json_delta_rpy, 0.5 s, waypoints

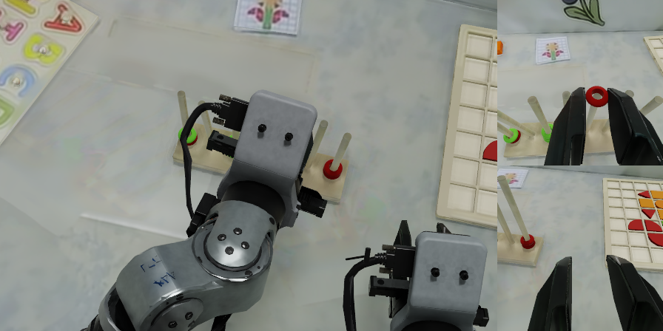R 318 -129 88, 90 12 -42, 13 -99 0, 25. L 382 4 121, 90 -10 -42, -11 -99 -2, 17. Camera 117 -24 711, 34 9 -94, 24 -97 0

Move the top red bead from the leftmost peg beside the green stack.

{"right": {"position": {"x": 0.0, "y": 0.1, "z": 0.0}}, "left": {"position": {"x": 1.0, "y": 0.2, "z": 1.3}, "rotation": {"roll": -0.1, "pitch": -0.4, "yaw": 0.0}, "grip": 0.13}}
